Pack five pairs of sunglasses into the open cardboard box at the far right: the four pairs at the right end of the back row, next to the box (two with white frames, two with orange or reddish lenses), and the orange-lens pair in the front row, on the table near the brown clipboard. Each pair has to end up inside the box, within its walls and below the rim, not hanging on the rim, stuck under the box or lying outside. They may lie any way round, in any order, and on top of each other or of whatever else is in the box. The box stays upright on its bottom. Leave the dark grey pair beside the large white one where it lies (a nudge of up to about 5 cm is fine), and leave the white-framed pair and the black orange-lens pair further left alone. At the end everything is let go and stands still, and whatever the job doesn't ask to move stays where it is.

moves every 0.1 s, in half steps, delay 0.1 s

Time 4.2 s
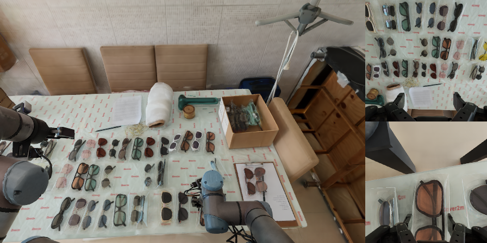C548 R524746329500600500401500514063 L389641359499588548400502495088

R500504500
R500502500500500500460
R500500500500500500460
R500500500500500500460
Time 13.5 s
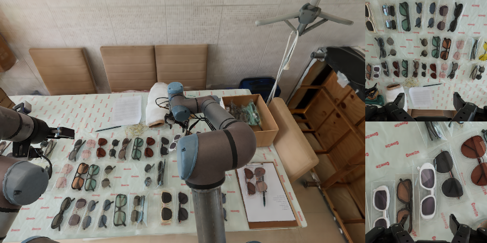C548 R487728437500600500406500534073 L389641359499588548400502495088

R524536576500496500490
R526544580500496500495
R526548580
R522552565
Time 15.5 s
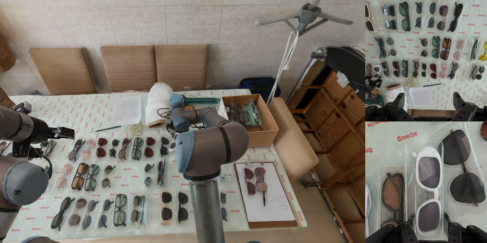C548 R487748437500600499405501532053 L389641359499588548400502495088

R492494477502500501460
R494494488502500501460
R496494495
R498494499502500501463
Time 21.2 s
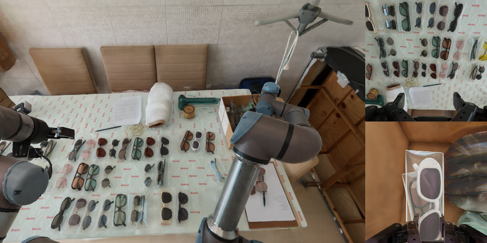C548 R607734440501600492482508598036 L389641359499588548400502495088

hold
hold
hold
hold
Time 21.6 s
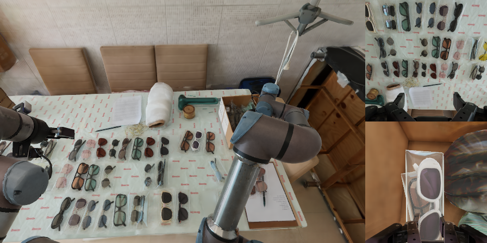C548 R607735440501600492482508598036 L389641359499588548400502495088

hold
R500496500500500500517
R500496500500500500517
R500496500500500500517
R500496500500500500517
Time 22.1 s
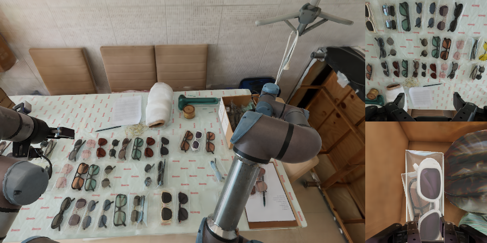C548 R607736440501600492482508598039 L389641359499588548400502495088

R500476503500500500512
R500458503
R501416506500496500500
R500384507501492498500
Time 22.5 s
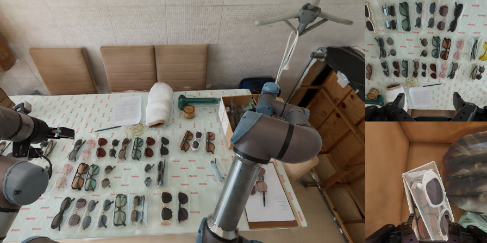C548 R607733440501600491482509598053 L389641359499588548400502495088

R487344508502476501500
R473316507503462502500
R422326506503448502520
R376346505505438503520
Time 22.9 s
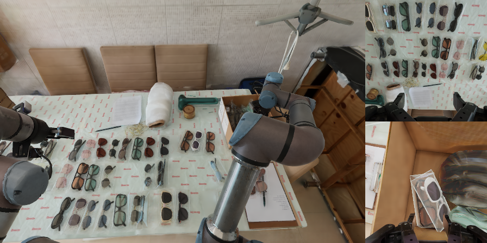C548 R606717441501600492475508596053 L389641359499588548400502495088

R331392502505436503520
R299432499505436503520
R280466498505438503505
R268490494503440502500
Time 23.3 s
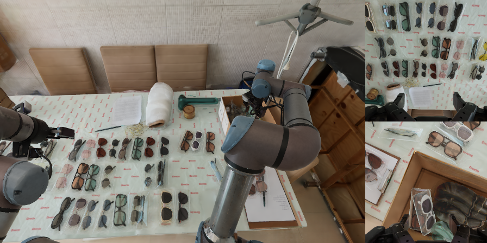C548 R588702441502600494451506587073 L389641359499588548400502495088

R265508495503440502500
R264520494503442502500
R265536495503442502500
R267550493503442502500
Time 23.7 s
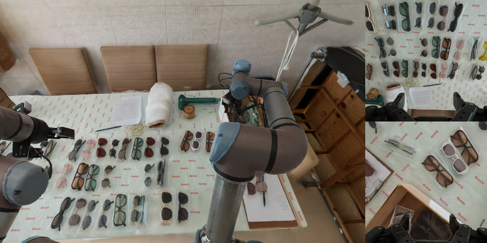C548 R561702441502600496431504572074 L389641359499588548400502495088

R271564494505442503500
R274578493505442503500
R279590493503444502500
R284596493503444502500
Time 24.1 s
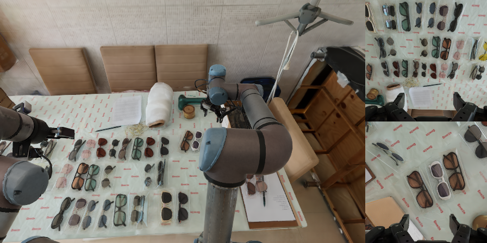C548 R533708441501600498416502554074 L389641359499588548400502495088

R315602494503452502500
R343606493500458503500
R390596493500470503500
R427586495499480502500
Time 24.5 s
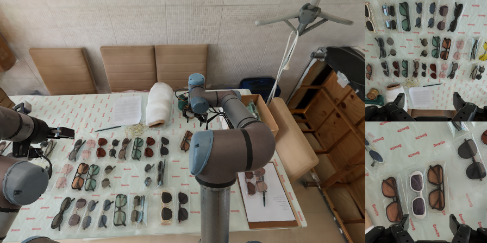C548 R511719440500600500406500535074 L389641359499588548400502495088

R457562494500490500500
R476542495
R488526496
R492516497
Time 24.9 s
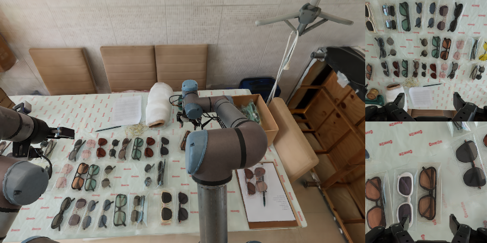C548 R504727440500600500404500530074 L389641359499588548400502495088

R497512498
R497508498
R498504499
hold
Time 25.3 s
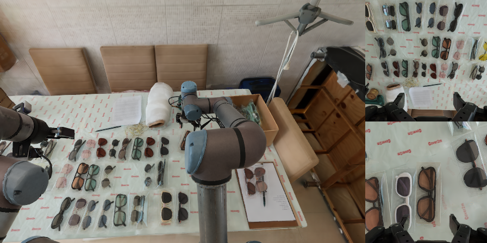C548 R504728440500600500404500529074 L389641359499588548400502495088

hold
hold
hold
R507508517500500500482
R514520535500502500482
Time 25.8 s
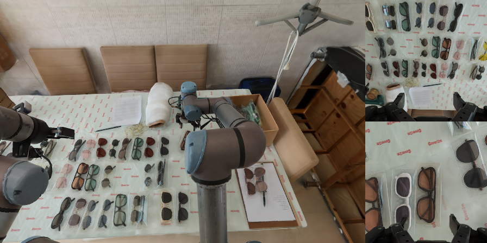C548 R503729440500600500404500529074 L389641359499588548400502495088

R523534558500502500482
R531546576500504500490
R529554573
R527558566
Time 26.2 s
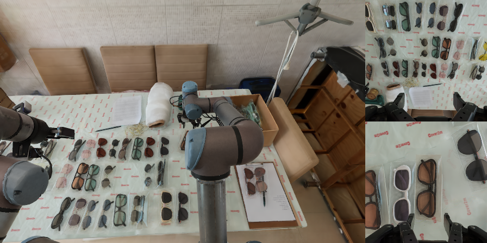C548 R505732445500600500405500530056 L389641359499588548400502495088

R521562547
R514564532
R509564519
R504564508
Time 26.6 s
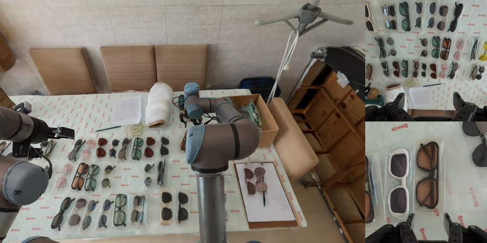C548 R508740451500600500405500531056 L389641359499588548400502495088

R498552489
R494544471
R488530455
R482518446
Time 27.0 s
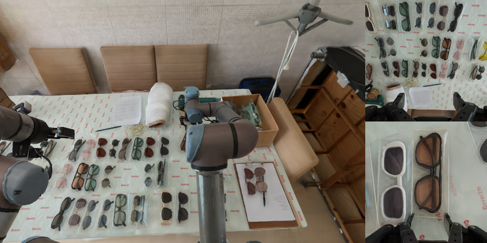C548 R508747451500600500405500531056 L389641359499588548400502495088

R479506441
R478498438
R479498441
R481496444
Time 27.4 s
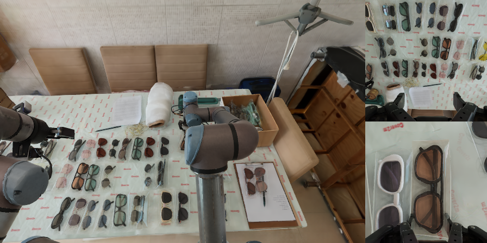C548 R506749444500600499405500531056 L389641359499588548400502495088

R485496460502502501460
R490494473502502501460
R493494485502500501460
R497494493
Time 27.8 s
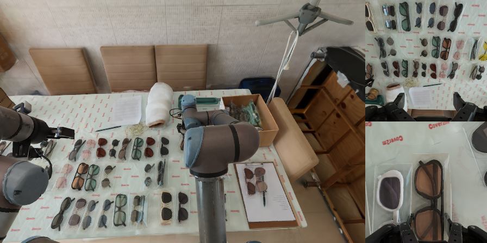C548 R504749438500600500405500532049 L389641359499588548400502495088

R500494497500500500460
R500494497500500500460
R500494497500500500460
R498494499
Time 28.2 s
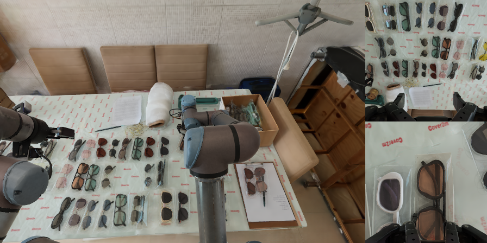C548 R503748438500600500405500532042 L389641359499588548400502495088

R498494499
R500494500
R500496500
hold
hold
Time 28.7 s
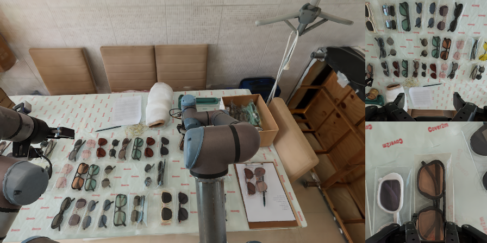C548 R503748437500600500405500532042 L389641359499588548400502495088

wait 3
R499480502
R499460502
R502418501500504500490
R506380502500508500490
R538350502500524500490
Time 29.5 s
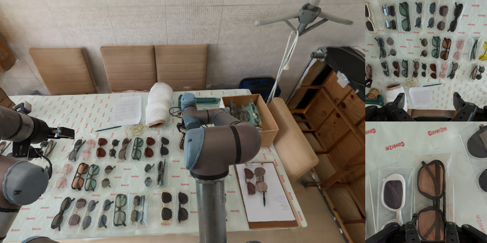C548 R503743437500600500405500532041 L389641359499588548400502495088

R570328506500538500490
R617334508500550500490
R653344509500558500490
R681358508500560500490
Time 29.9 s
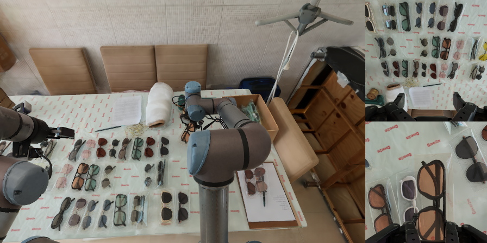C548 R510725438500600500410500544041 L389641359499588548400502495088

R695370509500562500490
R708382508500562500490
R715394508500562500490
R724412510500562500490
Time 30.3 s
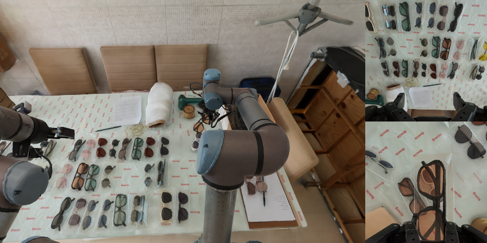C548 R533709439500600500424500565041 L389641359499588548400502495088

R728426510500564500490
R736446511500564500490
R738460510500564500490
R740476511500562500490
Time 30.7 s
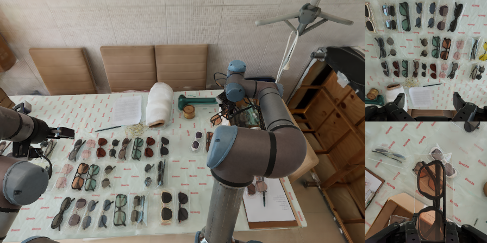C548 R560700441500600500444500583041 L389641359499588548400502495088

R741488510500562500490
R729530509500560500490
R719564509500560500490
R670614506500544500490
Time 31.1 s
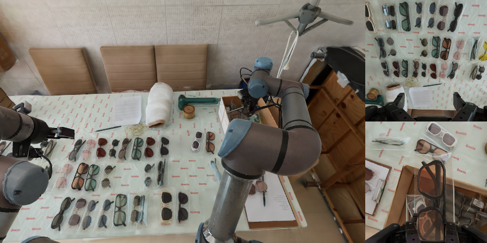C548 R588698442500600500466500594041 L389641359499588548400502495088

R624652505500530500490
R576660503500518500490
R543658499499510502490
R523632499
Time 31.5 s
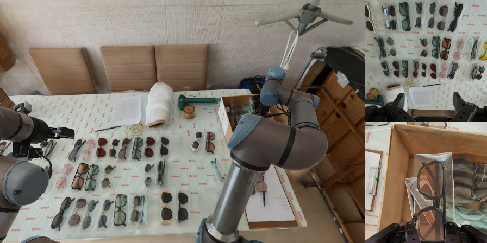C548 R605713443500600501481500598041 L389641359499588548400502495088

R511606498
R506582499
R504566498
R501548498
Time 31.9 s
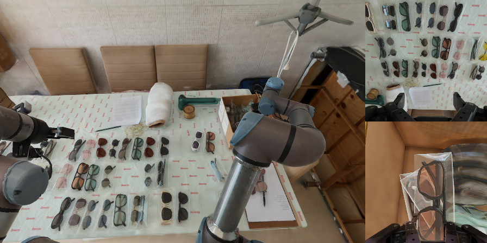C548 R607726443500600500482500598041 L389641359499588548400502495088

R501532498
R501520498
R501514498
R501510498
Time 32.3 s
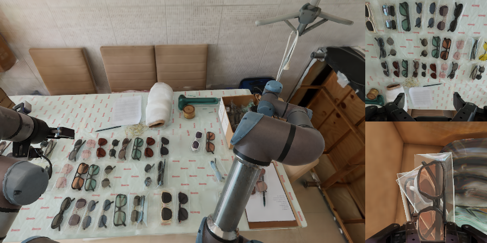C548 R607730443500600500482500598041 L389641359499588548400502495088

R501508498
R501506498
R501504498
hold
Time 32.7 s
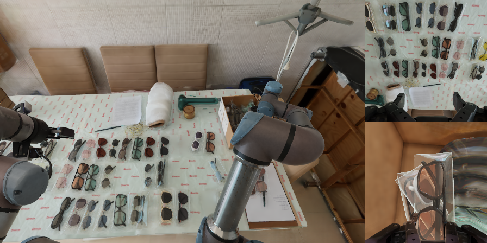C548 R607731443500600500483500598041 L389641359499588548400502495088

hold
hold
hold
hold
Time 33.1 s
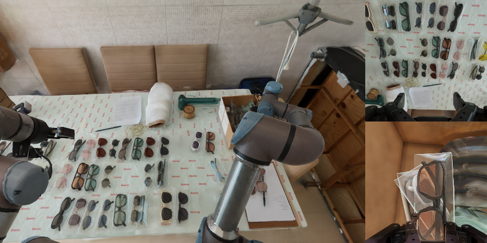C548 R607731443500600500483500599041 L389641359499588548400502495088

R500500500500498500514
R500500500500498500513
R500498500500498500513
R500496500500500500513
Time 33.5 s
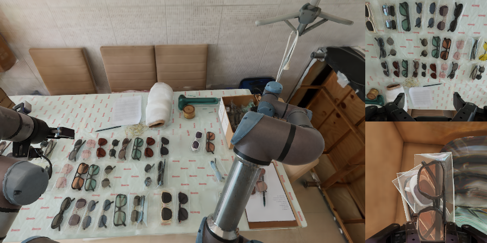C548 R607731443500600500483500598043 L389641359499588548400502495088

R500478500500500500509
R500460500
R500420500501496498500
R500382503501492498500
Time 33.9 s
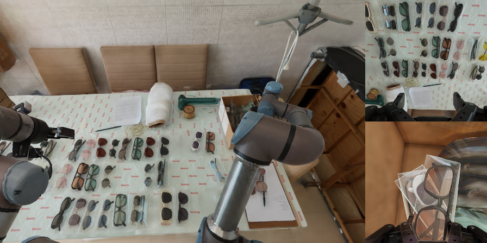C548 R607730442499600499482501598054 L389641359499588548400502495088

R480348500501474498520
R458324500501456498520
R407340495501440498520
R363366493503430500519
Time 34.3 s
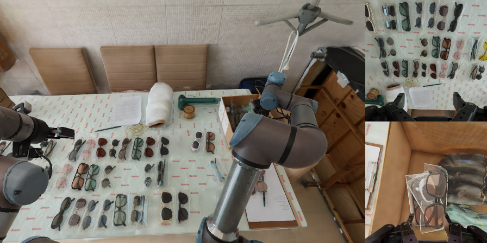C548 R605715442500600499474501596062 L389641359499588548400502495088

R323408489502428501500
R297442488502430501500
R282472485500432500500
R274490483500434500500
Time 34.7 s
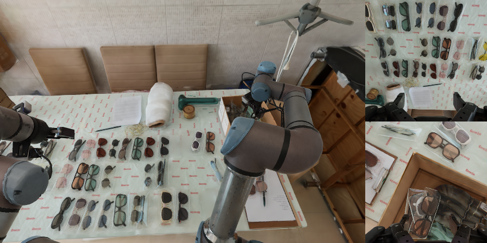C548 R586702442500600500447500585074 L389641359499588548400502495088

R272510482501434498500
R274524483501434498500
R276544483501434498500
R281558484501434498500
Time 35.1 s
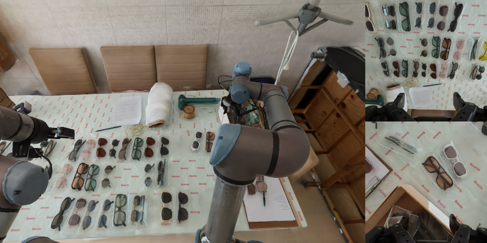C548 R559703440500600499426500567074 L389641359499588548400502495088

R290576485502436501500
R300592485500438500500
R332602488500446500500
R360606489500454500500
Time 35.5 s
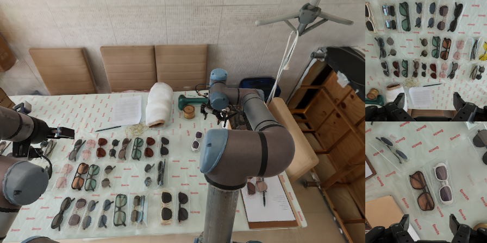C548 R534712438500600500411500545074 L389641359499588548400502495088

R403594492500468500500
R437582495500480500500
R463556496500490500500
R480536498
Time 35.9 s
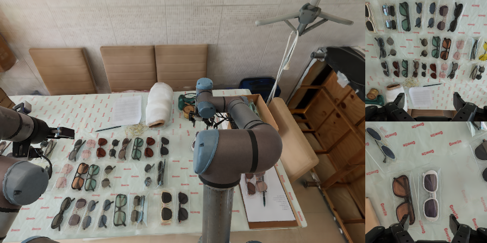C548 R521723437500600500405500531074 L389641359499588548400502495088

R490520497
R494510498
R496504499
hold
